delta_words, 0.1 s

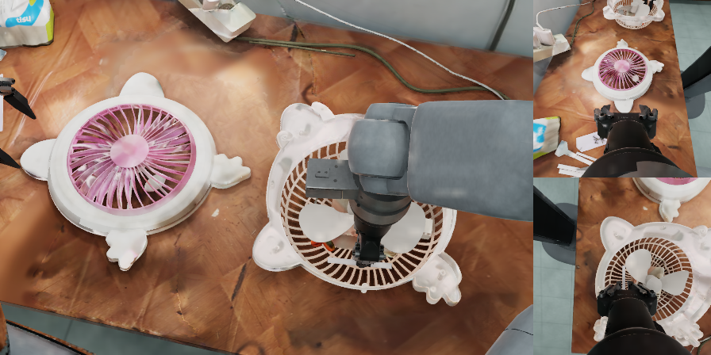R 134 957 399, 0 100 0, 10 0 99, 17. L -360 927 576, 43 90 -4, -11 0 -99, 86. Camera 986, 0 87 48, 100 0 0

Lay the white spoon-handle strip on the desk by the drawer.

R down 8 near 2 tipaway 0 close 3 L right 0 close 1
